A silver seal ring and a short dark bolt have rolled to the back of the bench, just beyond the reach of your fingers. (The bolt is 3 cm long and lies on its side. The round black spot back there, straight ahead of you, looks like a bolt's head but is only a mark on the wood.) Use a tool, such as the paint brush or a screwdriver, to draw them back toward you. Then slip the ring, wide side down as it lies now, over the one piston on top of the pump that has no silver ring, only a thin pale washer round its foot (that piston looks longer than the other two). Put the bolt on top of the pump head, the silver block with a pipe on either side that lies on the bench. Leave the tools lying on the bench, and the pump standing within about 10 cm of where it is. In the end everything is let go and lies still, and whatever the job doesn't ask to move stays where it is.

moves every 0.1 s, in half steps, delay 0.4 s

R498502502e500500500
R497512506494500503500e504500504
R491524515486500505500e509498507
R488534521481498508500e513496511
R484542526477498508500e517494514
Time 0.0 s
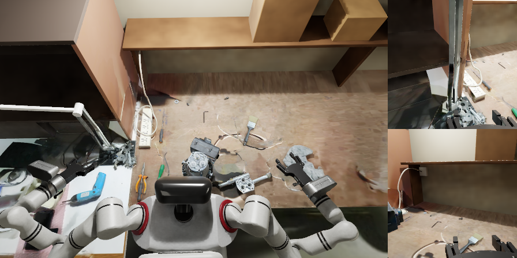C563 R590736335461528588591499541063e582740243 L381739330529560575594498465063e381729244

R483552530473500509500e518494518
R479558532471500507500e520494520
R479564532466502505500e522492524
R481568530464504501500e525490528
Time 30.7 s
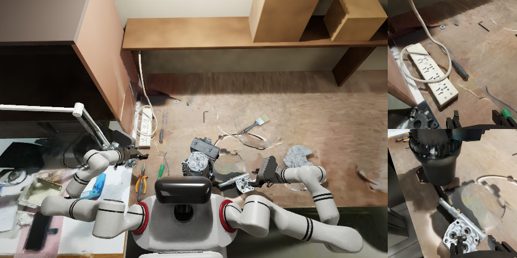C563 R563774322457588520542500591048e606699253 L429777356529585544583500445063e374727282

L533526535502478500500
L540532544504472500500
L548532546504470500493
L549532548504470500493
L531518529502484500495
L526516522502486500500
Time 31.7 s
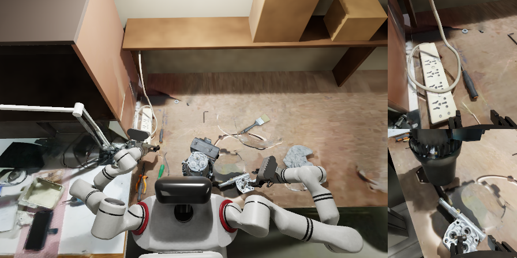C563 R563774322457588520542500591048e606699253 L439786370513583554597501476056e390739297

L513512515500488500494
L517512512500492500500
L513508511500494500500
L511508507500494500500
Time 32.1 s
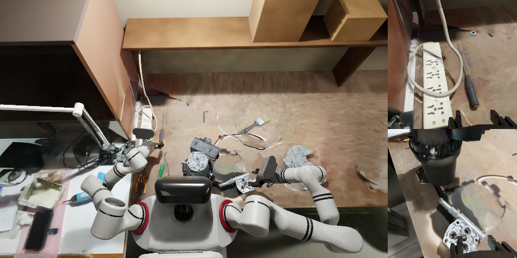C563 R563774322457588520542500591048e606699253 L443789374507582556599500487055e397743301

L509508505500494500500e501490516
L509508505500496500500e498486516
L505504508500496502500
L505506506
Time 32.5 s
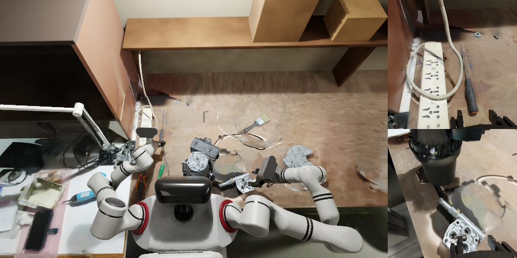C563 R563774322457588520542500591048e606699253 L446791377504582557600500494050e402744303

L506506503500496500500
L504504502
L504502500e493490507
Le491490507
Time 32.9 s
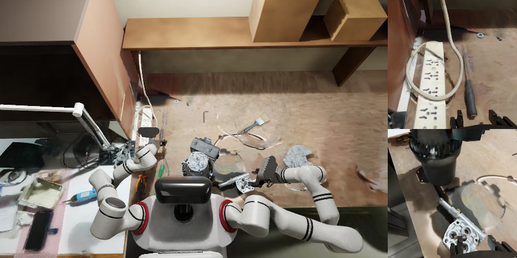C563 R563774322457588520542500591048e606699253 L447792378501582557600500497050e403743306

hold
hold
hold
L499524514500498500490
